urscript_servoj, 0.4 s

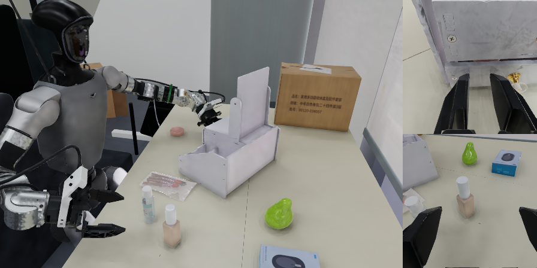R joints 3 -49 -35 -2 38 33 59, 283 -288 144, 81 50 -31, 50 -86 -7, 80. L joints -33 60 -20 46 -44 3 -51, 369 279 47, 75 -48 -45, -52 -85 4, 21. Camera 561 -673 566, -24 85 -48, 96 27 0
servoj([0.0603, -0.8530, -0.6117, -0.0431, 0.6613, 0.5727, 1.0227]) # right
rq_move(0) # right
servoj([-0.5734, 1.0456, -0.3567, 0.7974, -0.7674, 0.0562, -0.8929]) # left
rq_move(189) # left

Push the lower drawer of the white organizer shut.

servoj([-0.5906, 1.0530, -0.3802, 0.7950, -0.7368, 0.0735, -0.8869]) # left
rq_move(190) # left
